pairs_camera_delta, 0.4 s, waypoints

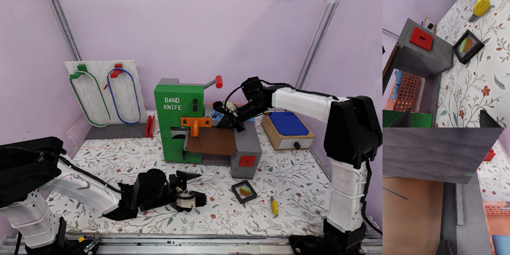R 116 -7 743, -76 42 49, 0 -76 65, 0. L 21 199 612, 85 -4 53, 4 100 2, 73. Camera 647, -1 -77 -64

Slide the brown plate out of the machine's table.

R: position x=-4 y=+23 z=-18 rotation rx=-2.4 ry=+1.0 rz=-0.1 | L: position x=-20 y=-40 z=-14 rotation rx=+23.6 ry=-2.1 rz=+0.1 grip=+7
